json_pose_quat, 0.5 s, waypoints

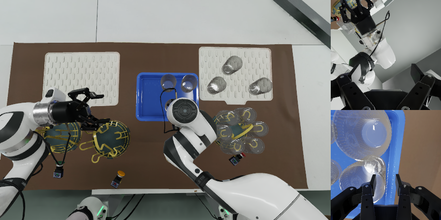R 514 -54 84, 6 1 -100, -100 -5 -6, 40. L 517 188 319, 7 -100 3, 84 8 54, 88. Camera 449 -1 856, 12 -2 -99, -1 -100 2
{"right": {"position": [0.514, -0.054, 0.084], "rotation": [0.025, -0.725, 0.688, -0.019], "gripper": 0.040}, "left": {"position": [0.517, 0.188, 0.319], "rotation": [0.641, 0.598, 0.357, -0.322], "gripper": 0.088}}

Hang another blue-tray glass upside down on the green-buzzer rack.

{"right": {"position": [0.516, -0.053, 0.082], "rotation": [0.025, -0.725, 0.688, -0.024], "gripper": 0.001}, "left": {"position": [0.516, 0.188, 0.320], "gripper": 0.087}}
